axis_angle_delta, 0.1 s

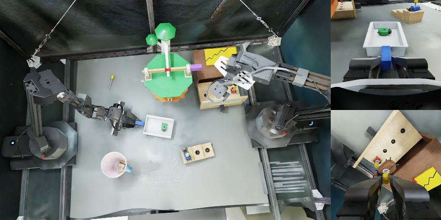R 166 -294 180, 13 -14 -98, 74 68 0, 11. L 63 101 15, -27 -91 -32, -96 28 1, 16. Camera -184 -12 1019, 28 -1 -96, -9 -100 -1

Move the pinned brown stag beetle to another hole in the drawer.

right position: 0.2 1.0 -0.6; rotation: -0.01 -0.04 1.00 11.0; gripper: 0.0
left rotation: 0.59 0.68 0.44 0.1; gripper: 0.0
